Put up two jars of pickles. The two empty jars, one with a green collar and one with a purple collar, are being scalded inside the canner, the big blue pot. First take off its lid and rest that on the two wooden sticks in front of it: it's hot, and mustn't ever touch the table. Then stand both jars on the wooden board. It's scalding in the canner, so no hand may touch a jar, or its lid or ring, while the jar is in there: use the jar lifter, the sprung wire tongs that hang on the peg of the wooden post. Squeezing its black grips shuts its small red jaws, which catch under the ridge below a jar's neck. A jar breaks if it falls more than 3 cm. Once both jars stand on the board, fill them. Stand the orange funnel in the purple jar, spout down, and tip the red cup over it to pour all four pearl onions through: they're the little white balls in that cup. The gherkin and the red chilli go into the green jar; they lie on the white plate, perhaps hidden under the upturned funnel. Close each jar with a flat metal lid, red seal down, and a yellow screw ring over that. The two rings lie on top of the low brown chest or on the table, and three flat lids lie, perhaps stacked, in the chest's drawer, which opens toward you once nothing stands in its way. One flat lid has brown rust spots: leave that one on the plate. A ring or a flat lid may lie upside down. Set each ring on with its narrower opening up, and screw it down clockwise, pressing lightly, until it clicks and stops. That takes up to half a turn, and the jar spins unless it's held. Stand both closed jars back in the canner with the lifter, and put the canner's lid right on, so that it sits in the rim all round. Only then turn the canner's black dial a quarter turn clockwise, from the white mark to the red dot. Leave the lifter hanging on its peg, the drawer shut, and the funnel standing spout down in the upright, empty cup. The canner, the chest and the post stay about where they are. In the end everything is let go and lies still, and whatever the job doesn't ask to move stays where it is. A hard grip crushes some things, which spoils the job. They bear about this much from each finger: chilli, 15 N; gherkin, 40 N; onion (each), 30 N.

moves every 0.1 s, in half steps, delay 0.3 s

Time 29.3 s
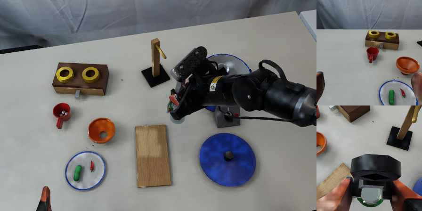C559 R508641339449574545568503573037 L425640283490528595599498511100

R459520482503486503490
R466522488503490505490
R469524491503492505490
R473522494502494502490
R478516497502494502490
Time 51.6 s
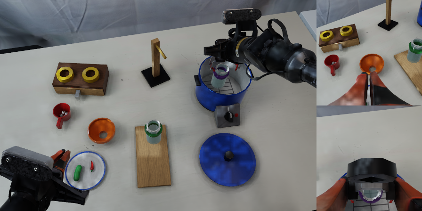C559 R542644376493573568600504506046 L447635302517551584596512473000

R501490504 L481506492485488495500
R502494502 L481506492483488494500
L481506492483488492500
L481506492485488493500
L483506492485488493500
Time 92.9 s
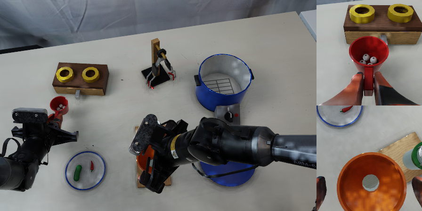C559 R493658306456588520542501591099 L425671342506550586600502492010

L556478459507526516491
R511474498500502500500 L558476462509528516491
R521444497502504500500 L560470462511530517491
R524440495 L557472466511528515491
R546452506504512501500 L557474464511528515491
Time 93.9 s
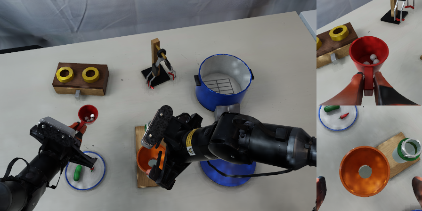C559 R501648306454585525548500588099 L447659329528545585587525458010

R585488534512532511500 L556476459511528517491
R585488534512532511500 L557478457509528516491
R583488533512532509500 L555482457508528518491
R583488531512530509500 L555484457508528518491
R585488532512532509500 L553484455508528518491
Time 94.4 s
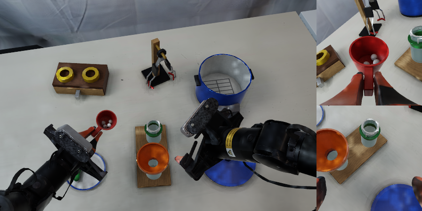C559 R518645311456580541566498575099 L459653323540540582575538445010

R585488532510530509500 L553486457506528518491
R585488532510532509500 L551486456506526518491
R586488530510530509500 L551486456506526518491
R578490526510528509500 L548482462508524518491
R553492518507520506500 L535486473507518514491
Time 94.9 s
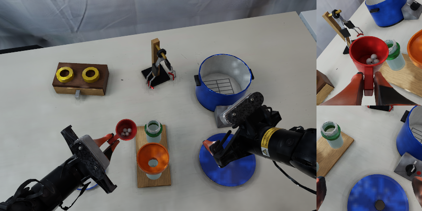C559 R535643317462573556581498558099 L471649315552540576558549435010

R544494516505516503500 L517490487505510507491
R540494515505514503500 L505494495
R540494513505514503500 L502496498
R533496509505512505500 L500496500
R527496508503510503500 L500494500
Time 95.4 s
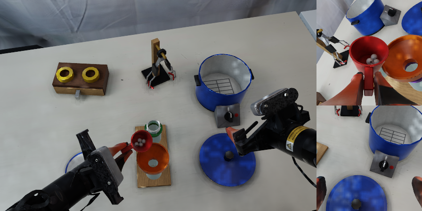C559 R548641321468568566590499544099 L479647310558542570544556430010

R523498509503508503500 L500494500
R521498509502506502500 L500496500
R519498506502506502500
R517498506502506502500
R515498505502506502500
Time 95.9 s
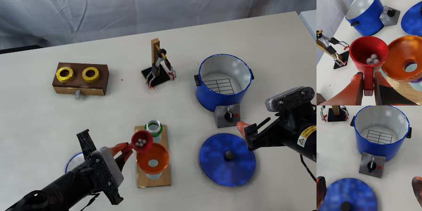C559 R554640323472565570593500537099 L479646309558542570543557430010

R511500505
R505500503
R503500503
hold
hold
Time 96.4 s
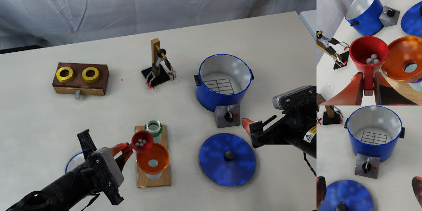C559 R557639324473564572594501534099 L479646309558542570543557430010

hold
hold
L500498502508506510491
L501498504518510520491
L501496506524516530491
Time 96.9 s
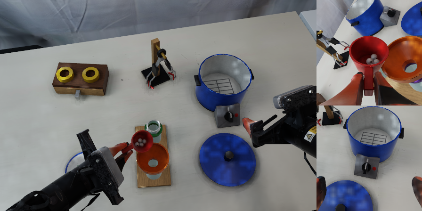C559 R557639324473564572594501534099 L479646309558542570543557430010

L500496508529518535491
L503498507529520535491
L505498505529522535491
L505498503529522535491
L505502503527520535491
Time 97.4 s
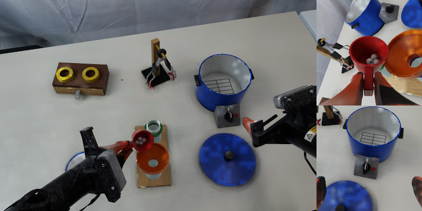C559 R557639324473564572594501534099 L479645310557541571529570435010

L506504501528520537491
L508504502528520537491
L508504502527520535491
L508504502527520535491
L508504502527520535491
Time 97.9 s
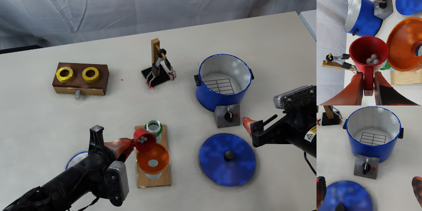C559 R557639324473564572594501534099 L481644311558540571503586449010

L508504500527518535491
L510502500527518535491
L510500500527518535491
L508498500525518532491
L509496498525518532491
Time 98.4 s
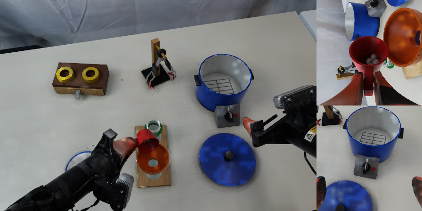C559 R557639324473564572594501534099 L483644310559540571477592467010

L509494496524516530491
L509494496524516530491
L509494498524516528491
L509494498524516528491
L506494499516510520491
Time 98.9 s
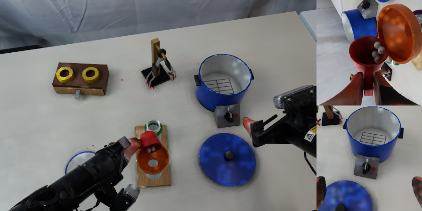C559 R557639324473564572594501534099 L486644309559540570453588489010

L502496500510506510491
L500498500503502505491
hold
hold
hold
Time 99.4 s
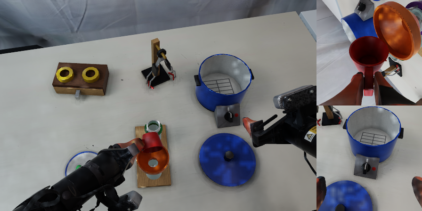C559 R557639324473564572594501534099 L487643309559540570443582500010

hold
hold
hold
hold
hold
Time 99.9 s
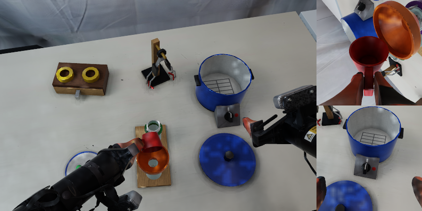C559 R557639324473564572594501534099 L487643309559540570443582500010

hold
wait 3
L495502503491494488491
L491504504481486477491
L488504506473480467491
L487504505470478462491
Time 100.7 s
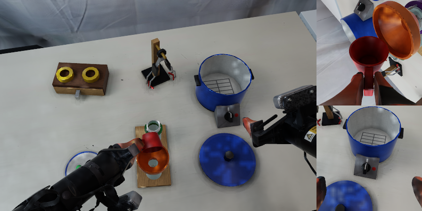C559 R557639324473564572594501534099 L487643309559541570443582501010

L487506503470478460491
L487506501468480460491
L487512503468478460491
L485516505468478460491
L482522508470474460491
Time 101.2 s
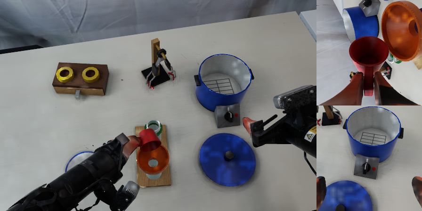C559 R557639324473564572594501534099 L484642310558540571461590480010

L477526513470472460491
L474530517472468461491
L471530518472466459491
L471528520474466459491
L469528520474466459491
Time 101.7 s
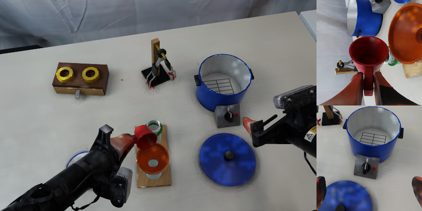C559 R557639324473564572594501534099 L481643313556539573488591460010

L469526520474466459491
L469526520474466459491
L468528522474466459491
L468528522476466462491
L469532528476464462491
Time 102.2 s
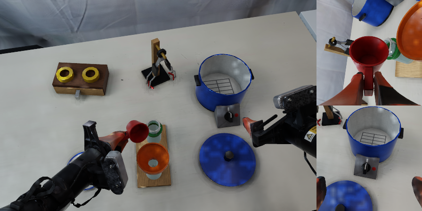C559 R557639324473564572594501534099 L476647317550538578520582447010

L472532533476464462491
L476534544476464460491
L480532553479464458491
L484534562479464458491
L487536569478464460491
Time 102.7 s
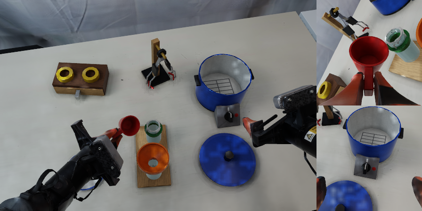C559 R557639324473564572594501534099 L471653322541541581549565442010

L486538571478466460491
L486542571478466460491
L485548568476464462491
L485550566475464464491
L485550566473464463491
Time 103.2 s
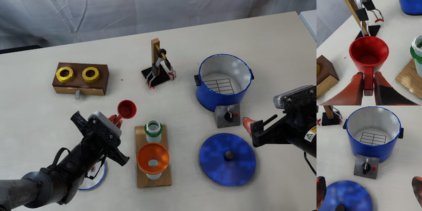C559 R557639324473564572594501534099 L469660337534543584577538449010

L484548562475466464491
L484538542481474473491
L485542529486480480491
L489544522489484485491
L489546520489486487491
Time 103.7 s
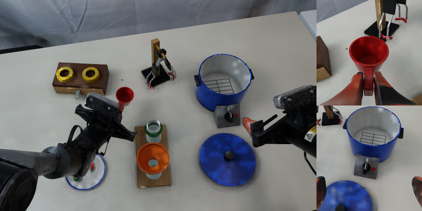C559 R557639324473564572594501534099 L467667349527548583591515462010

L488540516490488490491
L489534514492490490491
L490526510495492493491
L491526504495494495491
L491526502497494497491
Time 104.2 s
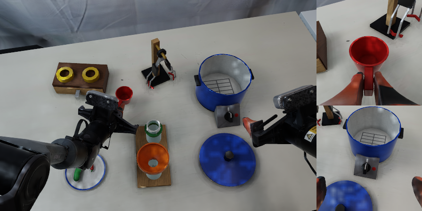C559 R557639324473564572594501534099 L467674354525551582595505469010

L491526502
L491524502
L493518503
L495510503
L495506503
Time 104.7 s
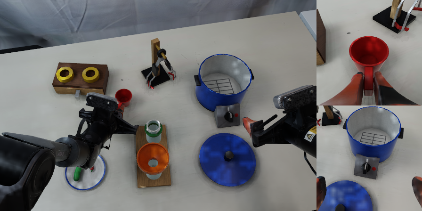C559 R557639324473564572594501534099 L466678354524553581596502471010

L495504503
L495504503
L495504503
L495504503
L495502503
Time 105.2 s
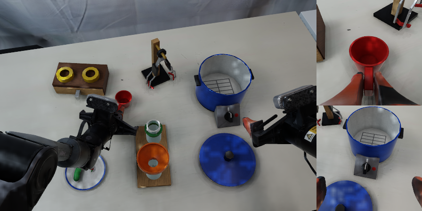C559 R557639324473564572594501534099 L466680354523553581596502471010

L498502502
hold
hold
hold
hold
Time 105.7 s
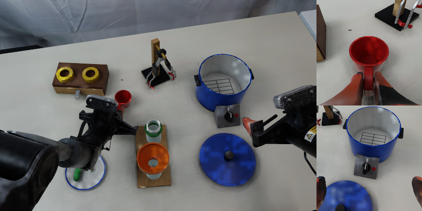C559 R557639324473564572594501534099 L466680354523552582596502472010

R472504489497490495500 L500500500500500500525
R443508481494480492500 L500500500500500500525
R431508478492476492500 L500500500500500500519
R429506480490474490500
R425510477489472487500
R429512478489474487500
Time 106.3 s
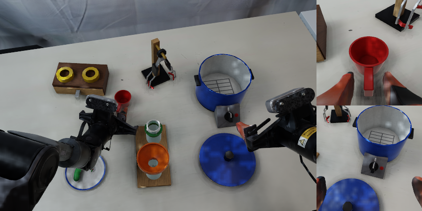C559 R551640322469565569592501540099 L466680354523552582596502472033

R427512477489474487500
R423512476489474487500
R427510477489476487500
R427510477489474485500 L495478487
R423512476489472485500 L490458473
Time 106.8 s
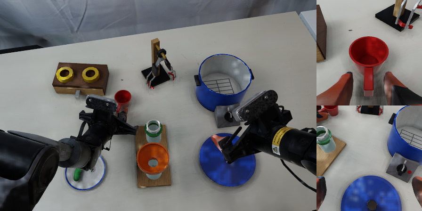C559 R536641317460571558582499558099 L466680354523552582596502472034

R428512475491474488500 L490446465
R428514473489474487500 L480446450496498501500
R428512473489474487500 L473452437491498502500
R426512473489472487500 L467456427489496502500
R425512471489470487500 L464460422489494502500
